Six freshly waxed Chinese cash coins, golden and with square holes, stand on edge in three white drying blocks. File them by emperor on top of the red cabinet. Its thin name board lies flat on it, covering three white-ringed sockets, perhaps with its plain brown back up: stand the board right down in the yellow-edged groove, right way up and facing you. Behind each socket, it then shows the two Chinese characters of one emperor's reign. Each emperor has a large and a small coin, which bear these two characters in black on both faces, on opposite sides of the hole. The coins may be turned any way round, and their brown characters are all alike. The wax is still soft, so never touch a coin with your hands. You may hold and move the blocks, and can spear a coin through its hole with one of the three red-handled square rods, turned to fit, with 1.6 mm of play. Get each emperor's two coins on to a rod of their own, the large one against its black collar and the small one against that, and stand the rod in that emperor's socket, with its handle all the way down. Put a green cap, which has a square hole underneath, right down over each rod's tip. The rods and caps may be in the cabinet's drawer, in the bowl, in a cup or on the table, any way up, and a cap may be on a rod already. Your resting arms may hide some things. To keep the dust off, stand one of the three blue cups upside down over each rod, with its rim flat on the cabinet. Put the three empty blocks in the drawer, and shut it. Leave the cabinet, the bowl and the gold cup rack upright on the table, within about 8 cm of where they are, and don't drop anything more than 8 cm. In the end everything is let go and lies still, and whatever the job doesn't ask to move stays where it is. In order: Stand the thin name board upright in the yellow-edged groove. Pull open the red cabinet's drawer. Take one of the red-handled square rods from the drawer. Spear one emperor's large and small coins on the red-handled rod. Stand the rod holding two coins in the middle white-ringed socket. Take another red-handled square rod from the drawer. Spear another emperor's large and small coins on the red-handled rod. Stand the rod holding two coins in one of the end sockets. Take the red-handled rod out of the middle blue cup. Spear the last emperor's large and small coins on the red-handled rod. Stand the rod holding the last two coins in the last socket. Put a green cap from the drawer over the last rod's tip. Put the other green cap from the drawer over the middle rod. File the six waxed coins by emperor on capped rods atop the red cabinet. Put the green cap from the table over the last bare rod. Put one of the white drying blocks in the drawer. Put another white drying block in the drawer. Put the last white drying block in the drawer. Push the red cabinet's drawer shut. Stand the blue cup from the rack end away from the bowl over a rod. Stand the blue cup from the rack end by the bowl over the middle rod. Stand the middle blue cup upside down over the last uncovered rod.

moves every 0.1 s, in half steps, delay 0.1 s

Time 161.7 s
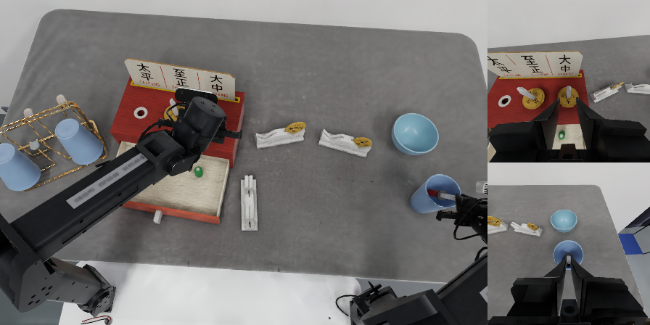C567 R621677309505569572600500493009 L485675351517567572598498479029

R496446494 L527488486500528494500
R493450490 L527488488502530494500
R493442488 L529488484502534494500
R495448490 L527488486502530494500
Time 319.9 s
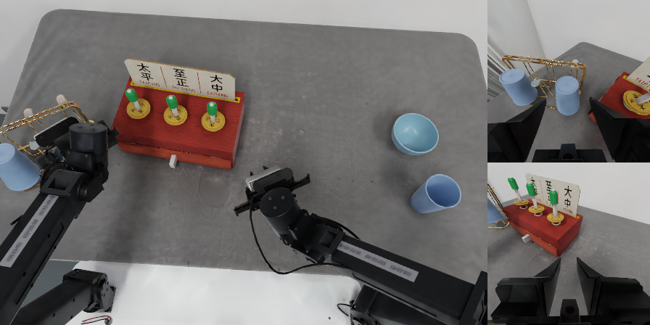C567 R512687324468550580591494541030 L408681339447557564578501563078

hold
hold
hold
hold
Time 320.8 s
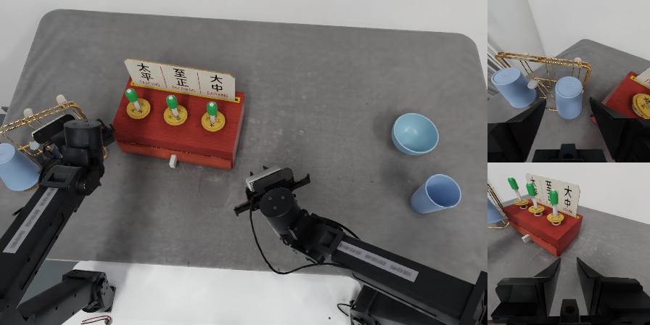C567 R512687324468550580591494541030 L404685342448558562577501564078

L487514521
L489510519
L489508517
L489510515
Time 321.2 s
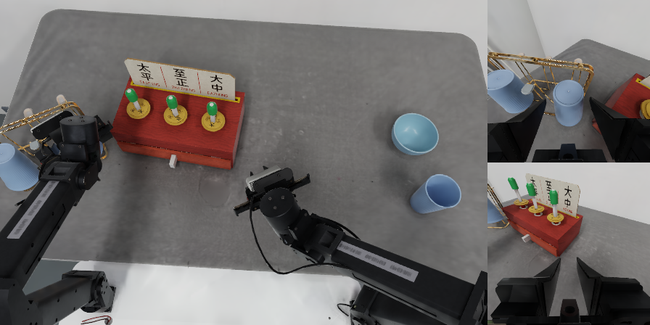C567 R512687324468550580591494541030 L401688346448558562577500564078

L491508513
L493508514
L495504510
L495504510
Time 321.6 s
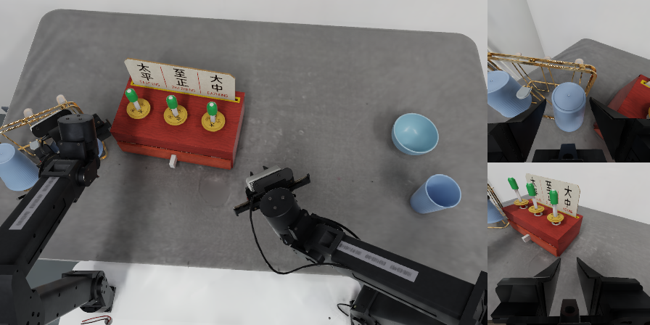C567 R512687324468550580591494541030 L400689347448558563577500564078

L493506512
L495506510502500500465
L498500506502500500465
L500498504502500500478
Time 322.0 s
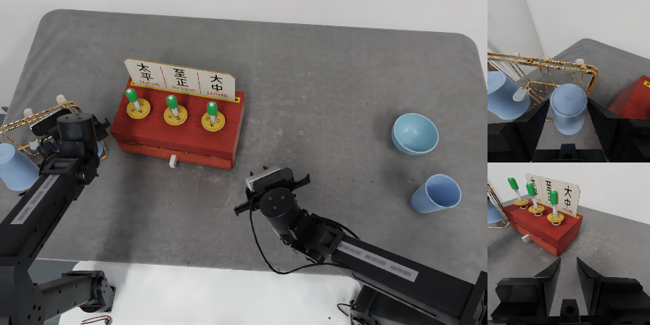C567 R512687324468550580591494541030 L399690348448558563577500564061

L500500504500500500483
L500500504500500500483
L500500504502500500483
L500500502
hold
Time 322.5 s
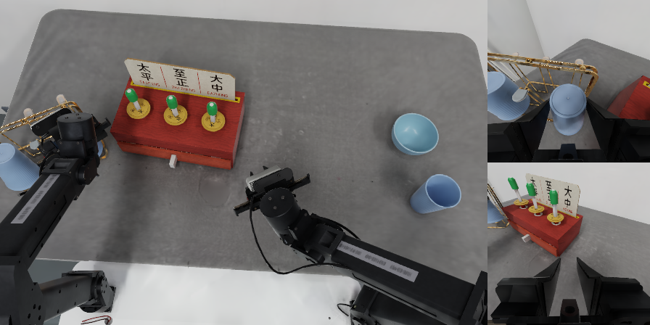C567 R512687324468550580591494541030 L399690349448558563577500564061

hold
hold
R500522500 L509474487507500508490
R500544500 L518446475517500515490
R498542500 L513446479517498515490
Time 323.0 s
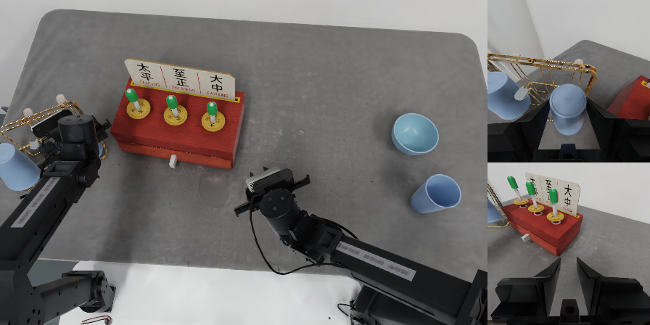C567 R512692323468551580591494540030 L401686346447553566578500563061

R496534502 L503442488509496509490
R496536502 L498434492
R498540500 L498430492
R498520502 L498430492
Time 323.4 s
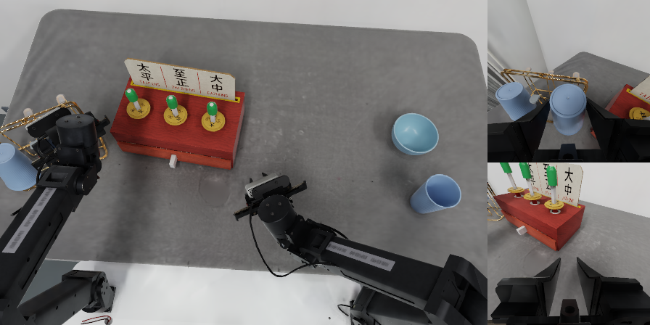C567 R512699323468551580591494540030 L402674346444548568577500563061

L501430490
L500432492
L516442495500502502490
L534448498
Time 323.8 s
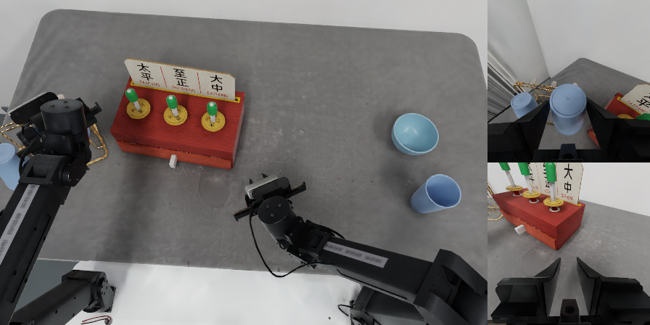C567 R512700324468550580591494540030 L405661345445548569578501562061

L550452503500504500490
L556462503500504500490
L560468506500506500490
L560468506500504500490
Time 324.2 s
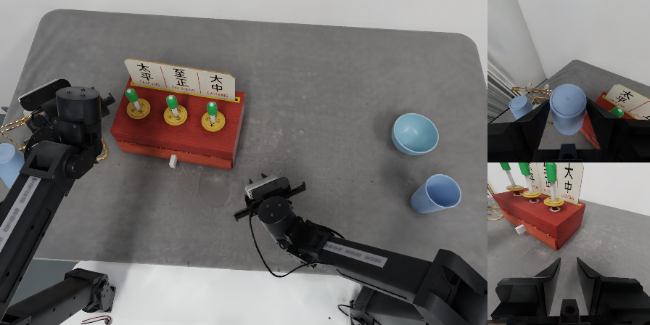C567 R512700324468550580591495540030 L417654348449548572582501557061

L560468506502504500490
L560470506502504500490
L560472506500504500490
L560474508500504500490
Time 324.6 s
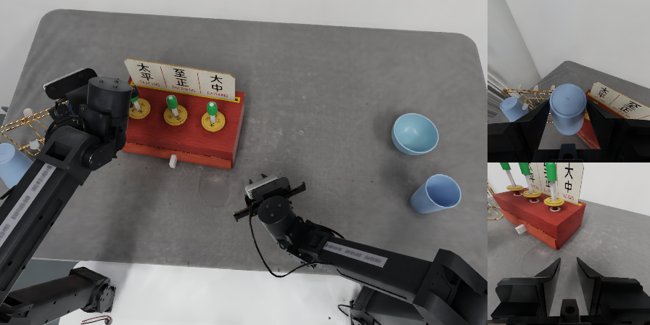C567 R512700324468550580591495540030 L430649350454548575585501552061

L562478508502504500490
L562480508502504500490
L562480508502504502490
L562480508502504502490
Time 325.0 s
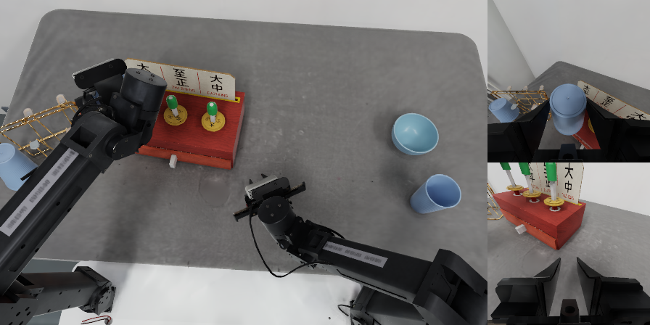C567 R512700324468550580591495540030 L442646352458548577588501548061

L564482508500506502490
L564484508500506500490
L564488508502504500490
L564492508502504502490
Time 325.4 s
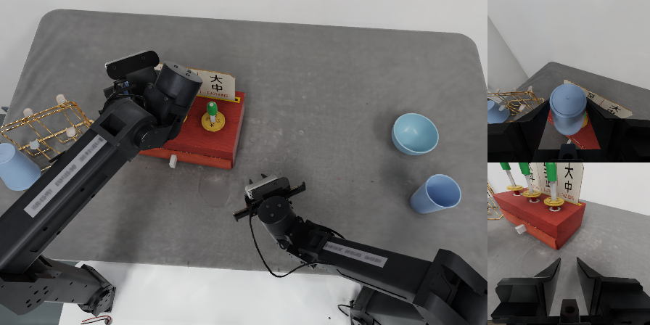C567 R512700324468550580591495540030 L456643355463548579591501542061

L564494508502506502490
L562496510502506502490
L562498510502506502490
L564500510502506502490
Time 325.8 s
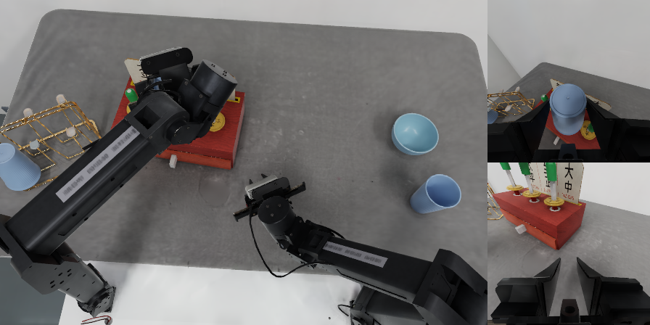C567 R512700324468550580591495540030 L471644358468548582593501536061

L564504510502506502490
L560506510502504502490
L534504506
L520516501500500502490
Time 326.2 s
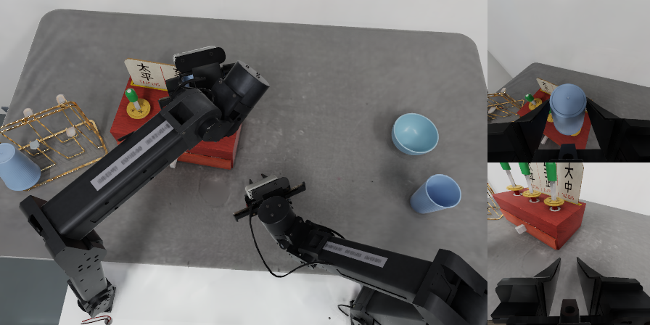C567 R512700324468550580591495540030 L482646359472548583595501531061

L514524501
L514524503
L508526502
L500522500
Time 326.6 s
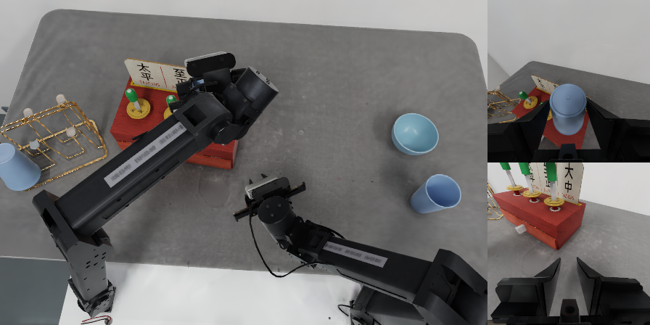C567 R512700324468550580591495540030 L484651360472549583595502531061

L496518500
L496508500
L496506500
L494508500
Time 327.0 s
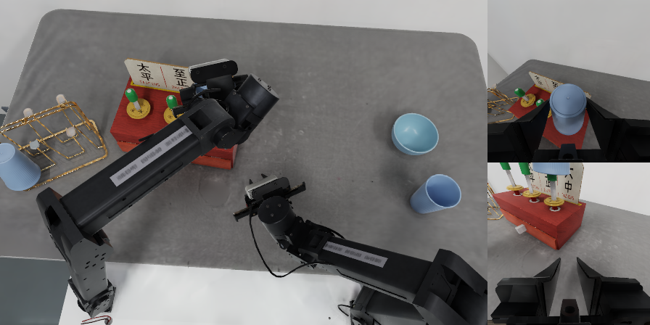C567 R512700324468550580591495540030 L485655360472549583595502531061

L494508498
L494504498
L494498500
L494494500
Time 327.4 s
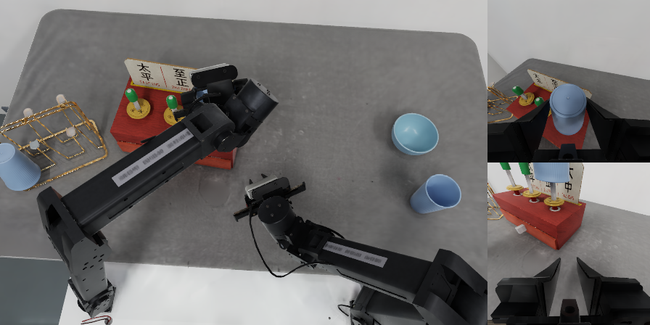C567 R512700324468550580591495540030 L485657360472549583595502531061

L494492500
L494494498
L494494498
L494494498
L494494498
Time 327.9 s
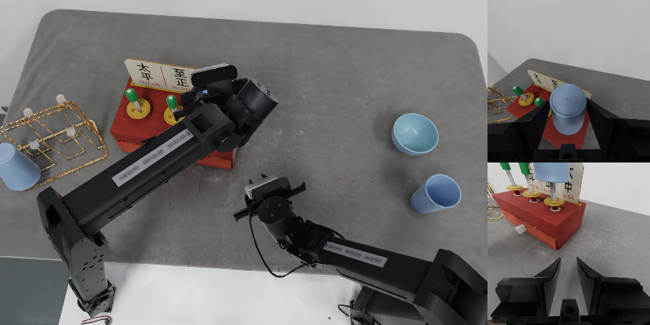C567 R512700324468550580591495540030 L484656360471548583595501532061

L496496498
hold
hold
hold
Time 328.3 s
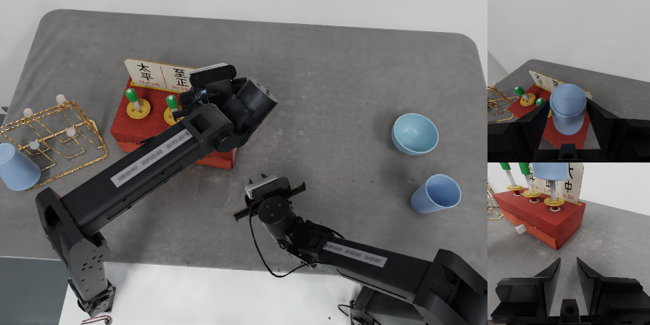C567 R512700324468550580591495540030 L484656360471547583595501532061

hold
L502518498
L504536496498500498490
L508546496
L510544497498502496490
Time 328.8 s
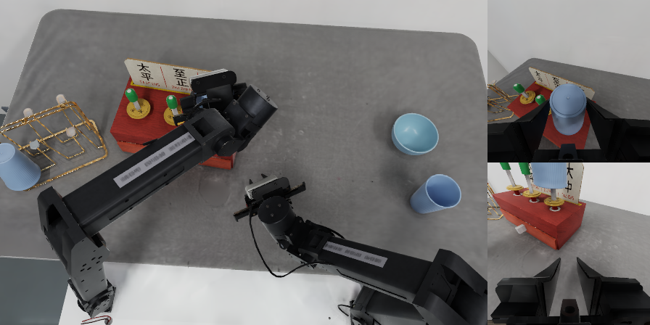C567 R512700324468550580591495540030 L484663359470548582594503533061

L508542498
L508538502
L508532502
L506520502
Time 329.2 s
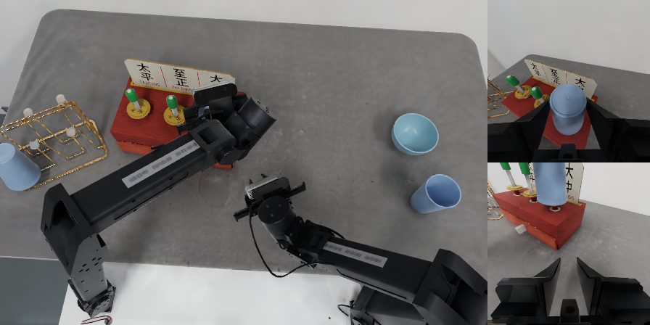C567 R512700324468550580591495540030 L484669359471548582595502532061

L506518502
L506518502
L504520502
L504518502
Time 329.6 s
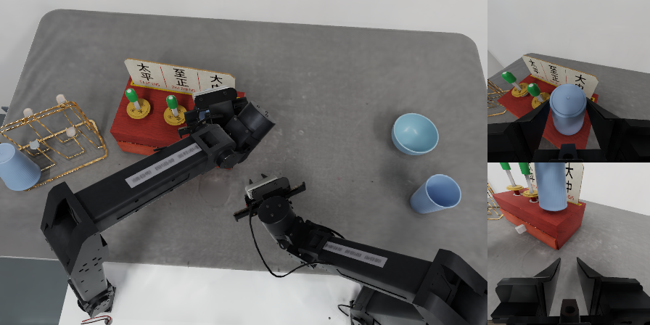C567 R512700324468550580591495540030 L484672359471548583595502532061

L506518502
L506518502
L504516502
L504512502
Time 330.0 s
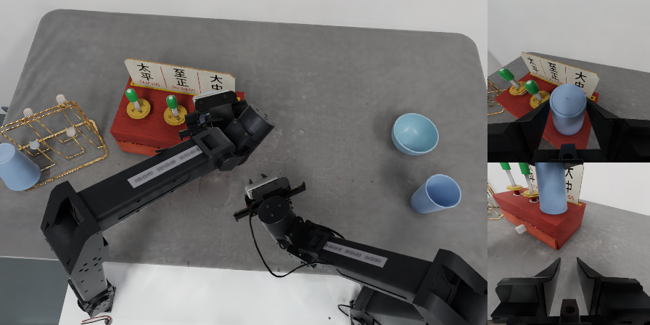C567 R512700324468550580591495540030 L484674359471548583595501532061

L506510502
L504510500
L504510500
L504510500
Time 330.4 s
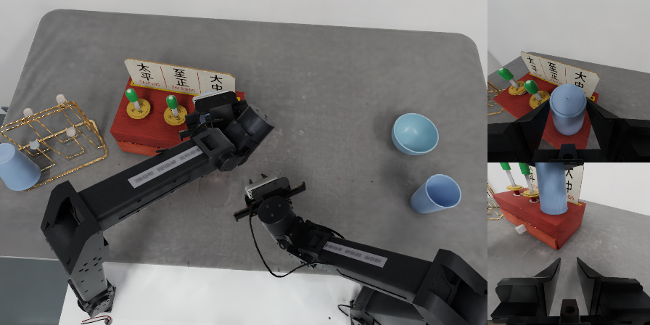C567 R512700324468550580591495540030 L484674359471548583595501532061

L504510500
L504508500
L504508500
L504508500
L504506500
L502506500498500500518
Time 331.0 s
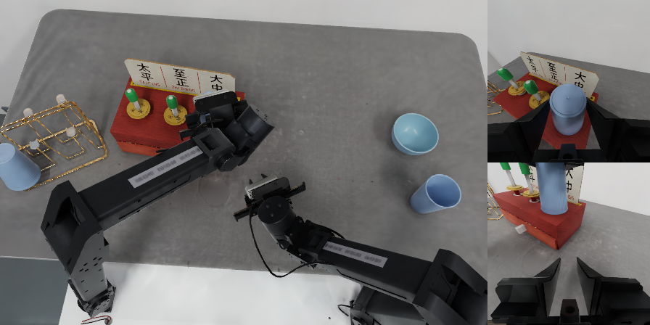C567 R512700324468550580591495540030 L485674359471548583595501532063

L502506500498500500518
L500504498498500500513
L494488500
L494488500
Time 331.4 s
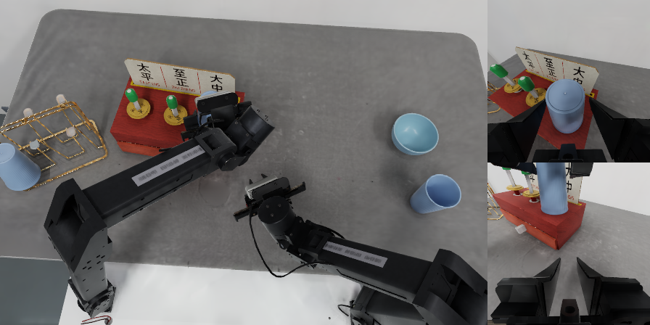C567 R512700324468550580591495540030 L485677359473551582595501531077

L494488500
L496488500
L498494500
hold
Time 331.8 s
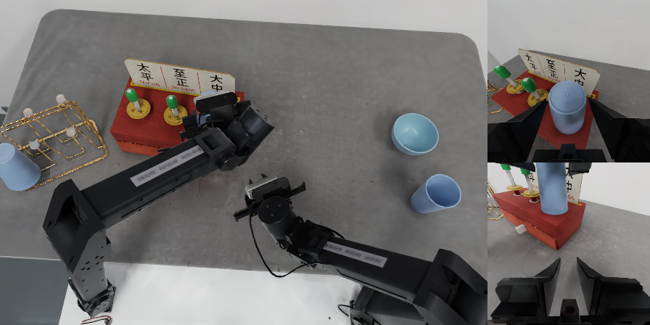C567 R512700324468550580591495540030 L485676359472549582595501532077

L509484479
L517470455
L514466443
L501472446
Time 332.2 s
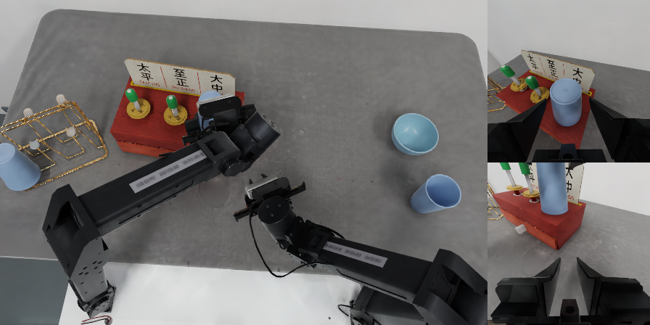C567 R512700324468550580591495540030 L488671352473549583595500531077

L479486457498496502495
L464492464498496502495
L446500473496496502500
L435508478
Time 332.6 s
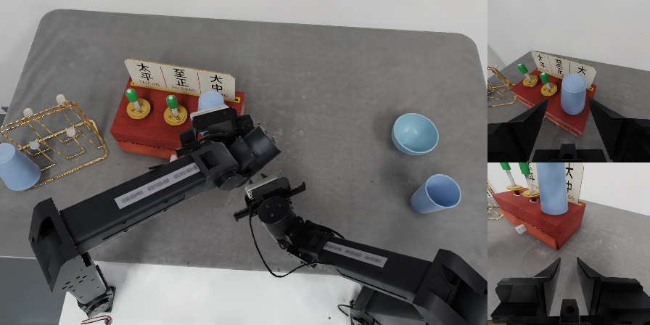C567 R512700324468550580591495540030 L482668344471549582595501533073

L429512482496498502500
L433512484496498502500
L435512484
L435512484494500500500
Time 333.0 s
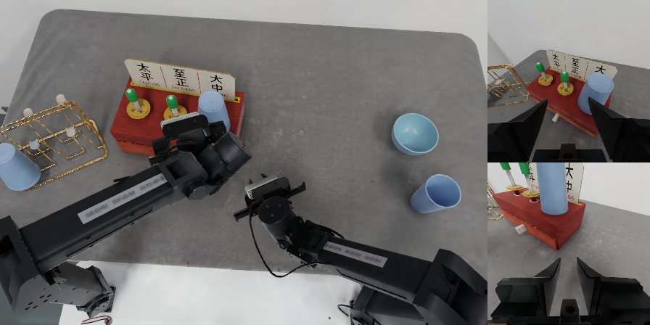C567 R512700324468550580591495540030 L468669341468550581593502536073

L435512484
L435512484494500502500
L437512484
L437512484496500502500
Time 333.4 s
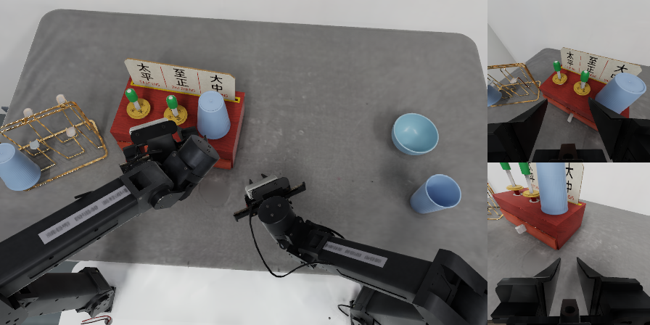C567 R512700324468550580591495540030 L454670337467551579593503537073

L437510484496500502500
L437510484494500502500
L437512482
L437512482496500500500
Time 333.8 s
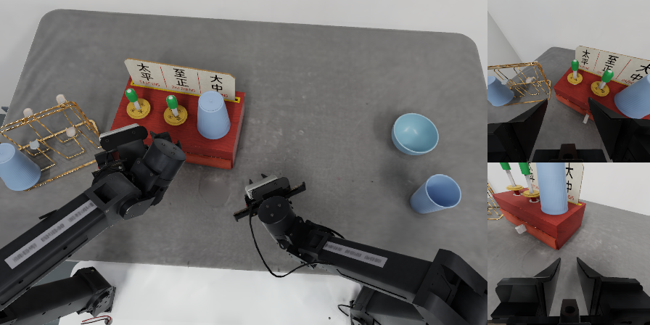C567 R512700324468550580591495540030 L441671334464553577592504539073

L437510484496500500500
L437510484496502502500
L437510484494504502500
L439510484494504502500
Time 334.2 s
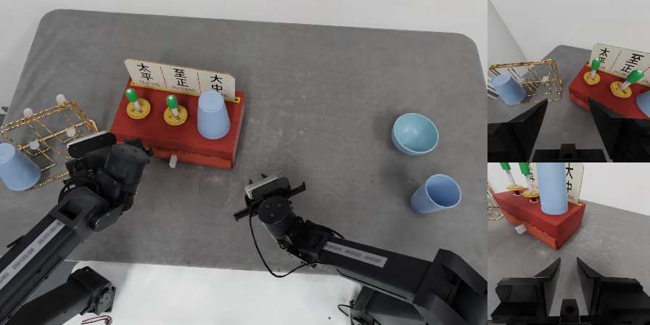C567 R512700324468550580591495540030 L425673330462554575591505542073

L441510484
L441510484496502502500
L441508486
L441508488
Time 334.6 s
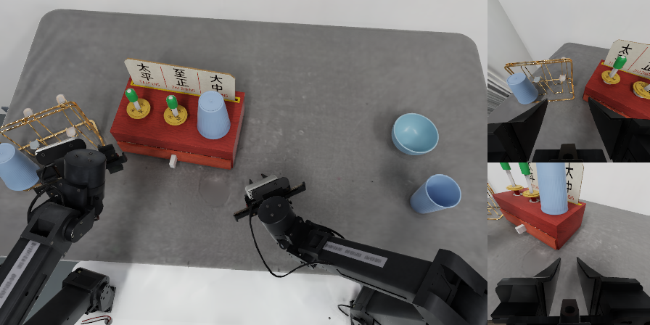C567 R512700324468550580591495540030 L411674326460556573589507545073

L441508488498506500500
L443506488496506500500
L443506488498506502500
L443506488498506502500
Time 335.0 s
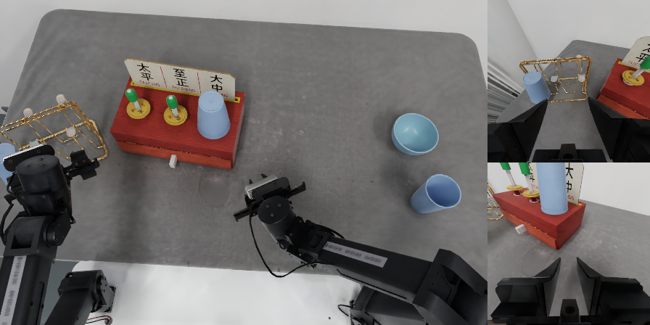C567 R512700324468550580591495540030 L398676322458558570588507547073

L442506490498506502500
L442504490500506502500
L442504490500508502500
L442502492500508502500
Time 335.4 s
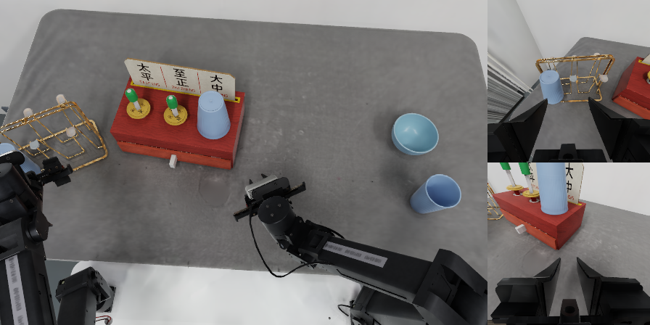C567 R512700324468550580591495540030 L384678318457560567587508549073

L470498500502508502500
L474494502504508504500
L468494502504506504500
L464496502502504502500
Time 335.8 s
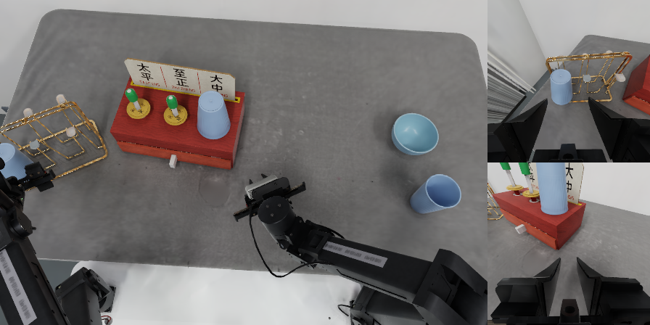C567 R512700324468550580591495540030 L378679316457560567587509549073

L480492505504506502500
L489494513504508502500
L493500520504506502500
L491502519504506502500
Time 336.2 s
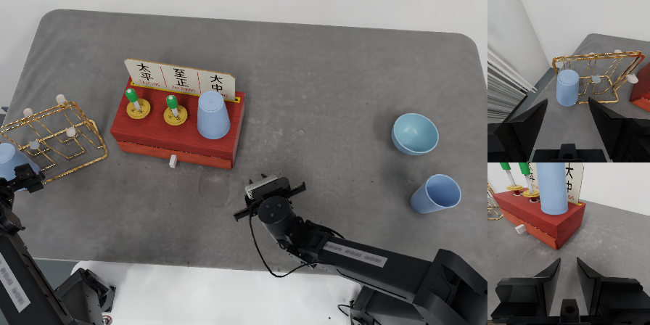C567 R512700324468550580591495540030 L374680317457561567587509548073

L491500517506504504500
L493502516504504502500
L495504516
L493504516
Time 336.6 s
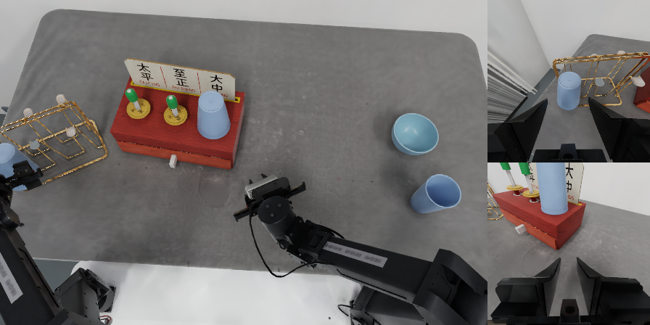C567 R512700324468550580591495540030 L372682319457560567587509548073

L495500514
L500498508
L502496506
L502498504
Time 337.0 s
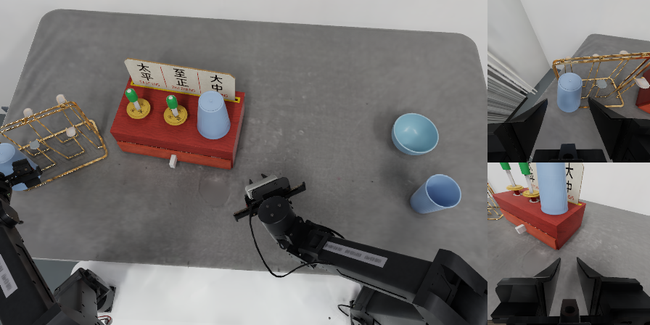C567 R512700324468550580591495540030 L372682320457560567587510548073

L502498504
L504498506
L504498506
L502498502
hold
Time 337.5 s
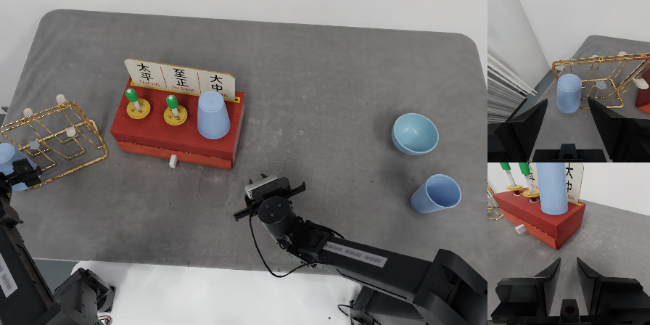C567 R512700324468550580591495540030 L372682321457559568588509547073

hold
hold
hold
L496502508500516502507
L489504515500530502506
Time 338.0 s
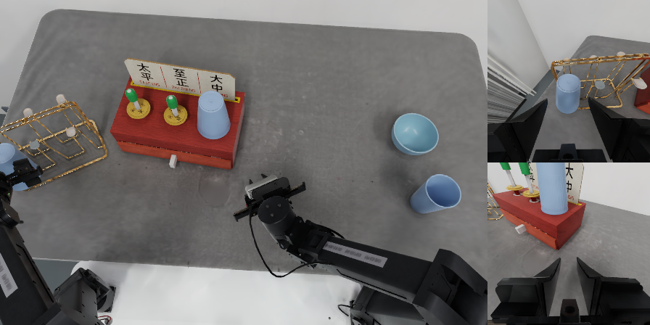C567 R512700324468550580591495540030 L371683321462560570590509542077

L487504521502534504500
L488502527502530506500
L488508531502520504500
L488510531502510502500
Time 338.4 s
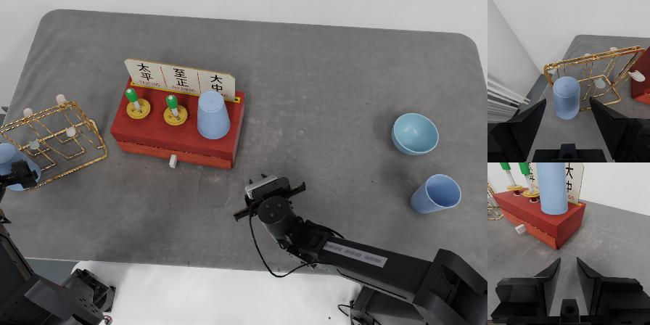C567 R512700324468550580591495540030 L369685326473559576596509527078

L491508523
L493504520
L491506517
L491506515
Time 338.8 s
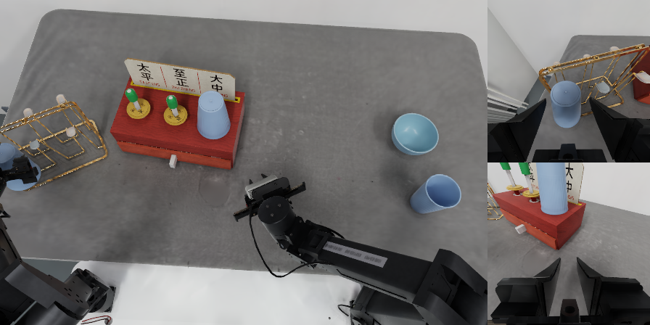C567 R512700324468550580591495540030 L368687329474558577596510525078

L491506513
L491506511
L492502507
L492502507
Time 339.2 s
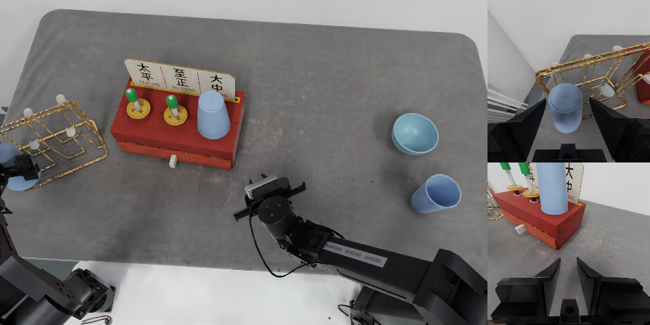C567 R512700324468550580591495540030 L367689331474558577596510525078

L491504509
L494502508500496500465
L494498504500496500465
L494498502500498500477
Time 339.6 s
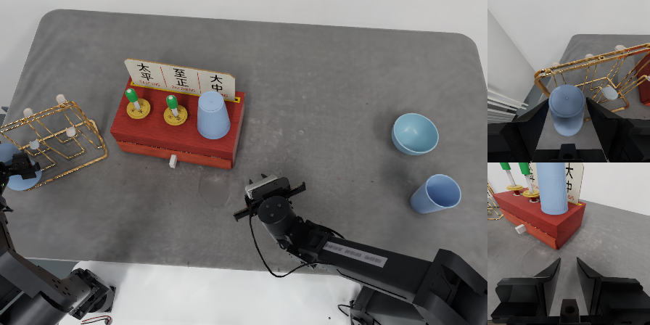C567 R512700324468550580591495540030 L367689332473558576596510526061

L496498502500498500483
L498498502500498500483
L496498502500498500483
L496498502
